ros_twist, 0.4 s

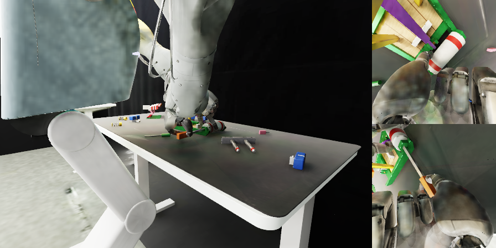R 308 -149 25, 74 17 -65, 16 -98 -8, 12, tips -33 -86 198, -30 -102 197, -18 -75 101, 2 -78 93, 20 -85 82. L 461 -131 33, 50 5 -86, 10 -100 -1, 41, tips -49 76 197, -50 128 199, -21 77 100, 0 79 94, 18 86 83. Camera -139 -683 200, 63 75 -19, 77 -64 0

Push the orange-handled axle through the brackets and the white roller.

right_twist: {linear: {x: 0.002, y: 0.007, z: 0.000}, angular: {x: -0.02, y: 0.00, z: -0.05}}
right_gripper: {position: 0.000}
right_thumb: {thumb_x: 0.000, thumb_y: 0.000, thumb_z: 0.000}
right_index: {index_x: 0.000, index_y: 0.000, index_z: 0.000}
right_middle: {middle_x: 0.000, middle_y: 0.000, middle_z: 0.000}
right_ring: {ring_x: 0.000, ring_y: 0.000, ring_z: 0.000}
right_little: {little_x: 0.000, little_y: 0.000, little_z: 0.000}
left_twist: {linear: {x: 0.001, y: 0.001, z: 0.000}, angular: {x: 0.00, y: 0.00, z: 0.00}}
left_gripper: {position: 0.000}
left_thumb: {thumb_x: 0.000, thumb_y: 0.000, thumb_z: 0.000}
left_index: {index_x: 0.000, index_y: 0.000, index_z: 0.000}
left_middle: {middle_x: 0.000, middle_y: 0.000, middle_z: 0.000}
left_ring: {ring_x: 0.000, ring_y: 0.000, ring_z: 0.000}
left_little: {little_x: 0.000, little_y: 0.000, little_z: 0.000}
